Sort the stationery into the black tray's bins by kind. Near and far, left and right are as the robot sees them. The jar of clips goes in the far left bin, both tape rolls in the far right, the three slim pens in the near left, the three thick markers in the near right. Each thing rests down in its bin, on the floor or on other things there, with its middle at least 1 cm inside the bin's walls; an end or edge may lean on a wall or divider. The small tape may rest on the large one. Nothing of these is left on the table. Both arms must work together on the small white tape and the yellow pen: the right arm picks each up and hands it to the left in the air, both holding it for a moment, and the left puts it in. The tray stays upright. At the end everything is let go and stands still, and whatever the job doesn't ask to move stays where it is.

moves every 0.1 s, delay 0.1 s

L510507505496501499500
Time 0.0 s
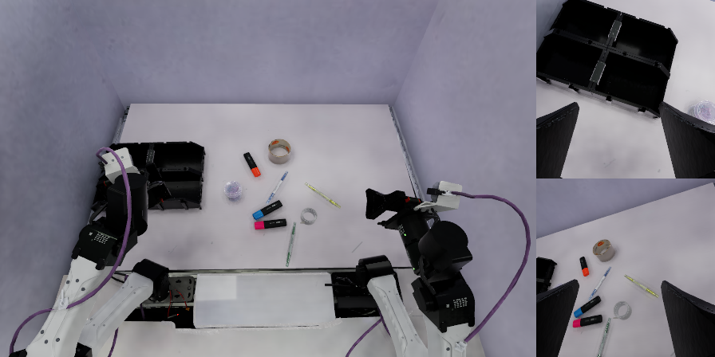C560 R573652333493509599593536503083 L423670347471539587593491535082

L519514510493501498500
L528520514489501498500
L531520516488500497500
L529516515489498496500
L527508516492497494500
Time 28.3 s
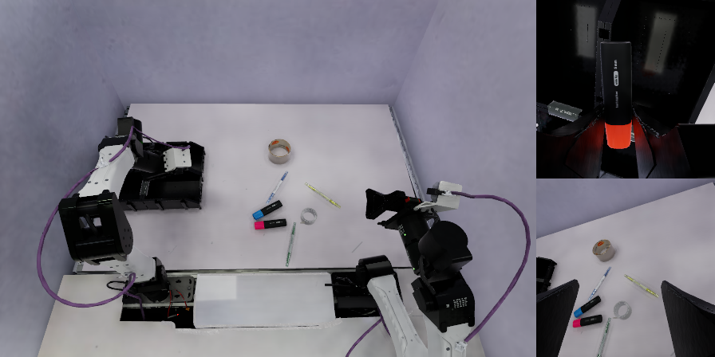C560 R573652333493509599593536503083 L423710377536588531513528405026

L513550494496511496490
L512540498498506496490
L511527498499504496490
L512525496499503495490
L511524494498503495490
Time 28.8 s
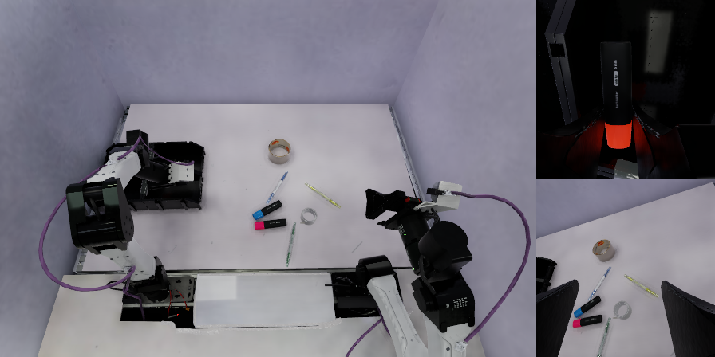C560 R573652333493509599593536503083 L424721377538588528507527404026

L512526492496503495490
L513526490495503495490
L513524490495503495490
L512523488495502495490
L512522488495502495490
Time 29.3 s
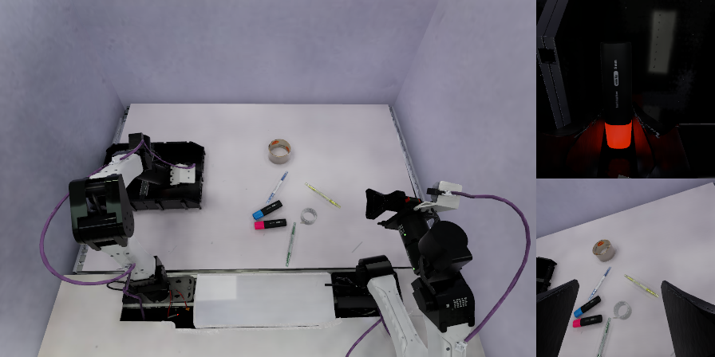C560 R573652333493509599593536503083 L423726379538588529506529405026

L512518487495502495514
L512514487495502495509
L512512487494502495508
L512512487495502495500
L512512487494502495500
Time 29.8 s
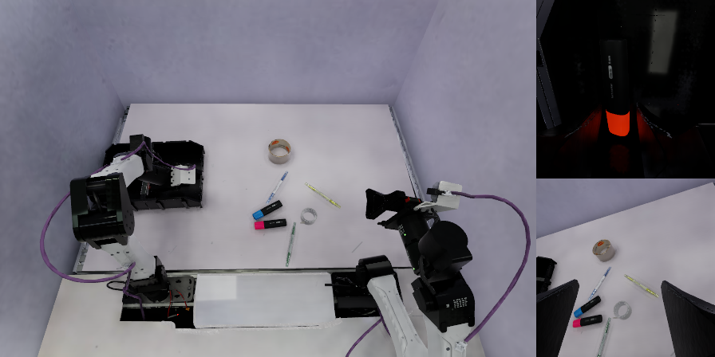C560 R573652333493509599593536503083 L423727379537588530506529405035

L512512487494502495500
L513512486494502495500
L512511487494502495500
L510509488495502496500
L507506491497501497500
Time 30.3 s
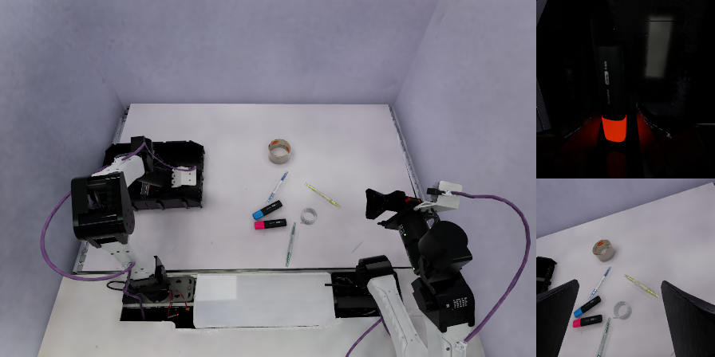C560 R573652333493509599593536503083 L425729378540587528506528404035

L505505492497501498500
L504505492497501499500
L502504493497501500500
L501503493497500500500
L499502495
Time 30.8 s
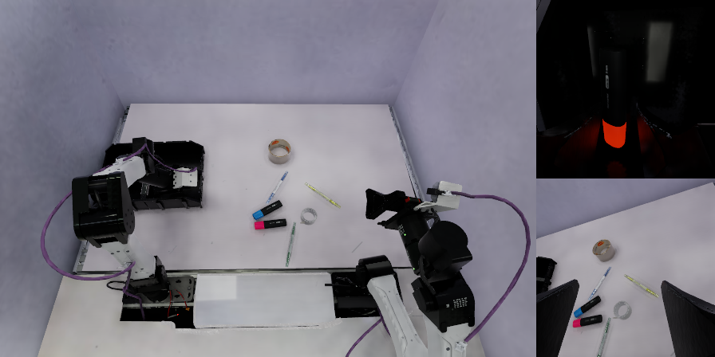C560 R573652333493509599593536503083 L427730376543587525505526404034

L498500499
L498499500
L498499500
L498499500
L498499500
